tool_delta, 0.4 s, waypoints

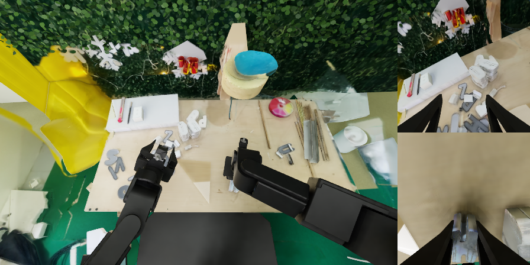R 124 633 168, 0 100 0, 98 0 -21, 27. L -116 498 222, 16 32 93, 91 33 -27, 58. Base. Camera 656, -1 88 48, 100 1 0

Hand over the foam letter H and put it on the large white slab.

R490500491499497502495 L526570455491510522501 B500500500
